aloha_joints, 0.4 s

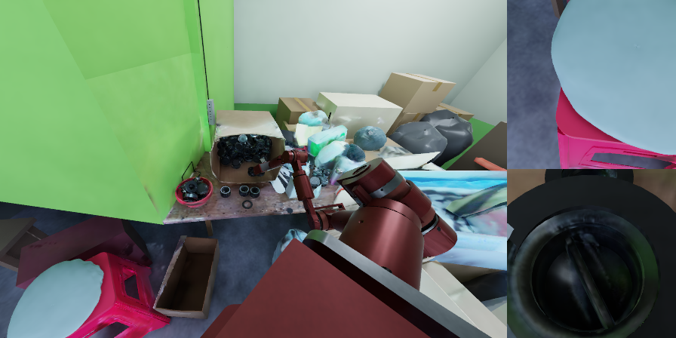R joints 121 -65 -61 -80 20 77 -16, 536 -641 106, 61 -16 -78, -28 -96 -3, 60. L joints 64 89 -74 -78 8 51 -20, 585 409 30, 74 1 -68, 1 -100 -1, 74. Base. Head -47 43. Camera 103 -56 739, 48 -58 -65, -73 -68 7
[1.116, 1.546, -1.294, -1.353, 0.146, 0.898, -0.350, 1.00, 2.118, -1.128, -1.057, -1.392, 0.355, 1.347, -0.278, 0.81, 0.000, 0.000, 0.000, -0.812, 0.750]

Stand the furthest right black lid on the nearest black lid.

[1.116, 1.546, -1.294, -1.353, 0.146, 0.898, -0.350, 1.00, 2.347, -1.129, -1.115, -1.077, 0.222, 1.229, -0.256, 0.66, 0.000, 0.000, 0.004, -0.812, 0.750]
